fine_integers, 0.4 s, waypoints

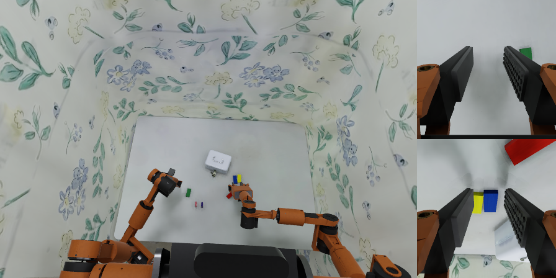R 432 -67 34, 49 6 -87, -12 99 0, 33. L 414 243 83, 23 -10 -97, -30 -95 2, 33. Camera 38 51 1327, 45 3 -89, 6 -100 0
43212,-6718,3424,-1603,26176,471,3317,41351,24344,8295,30225,-4620,3701,3333

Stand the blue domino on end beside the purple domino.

44780,-6429,2239,-1532,26177,547,3490,41349,24345,8293,30218,-4645,3693,3465
